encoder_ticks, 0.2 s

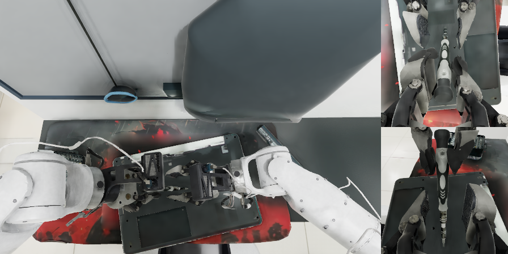R joints -66 -52 36 -100 -65 -47 0, 256 63 134, -11 97 -20, 99 11 0, 44. L joints 83 -37 -64 -132 41 -36 -57, 248 96 157, 8 -64 -77, -99 -12 0, 16. Camera 187 9 760, 33 1 -94, 0 -100 -1
1298,1452,2460,909,1308,1511,2048,44,2992,1623,1321,543,2509,1635,1400,16

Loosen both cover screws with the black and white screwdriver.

1299,1452,2459,911,1306,1509,2046,45,3017,1655,1295,542,2508,1622,1433,0
